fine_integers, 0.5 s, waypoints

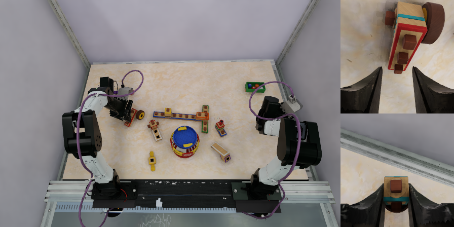R 326 -491 66, 35 -88 -33, -93 -38 1, 31. L 341 287 50, 22 -33 -92, -39 -89 23, 44. Camera -157 25 959, 50 4 -87, 1 -100 -4
32609,-49095,6576,17743,-11867,12532,3104,34087,28669,5033,27689,-5255,4147,4405

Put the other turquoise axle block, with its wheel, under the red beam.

38109,-38122,8420,21782,-6461,16777,1770,33577,29838,8819,26479,5398,2920,6700
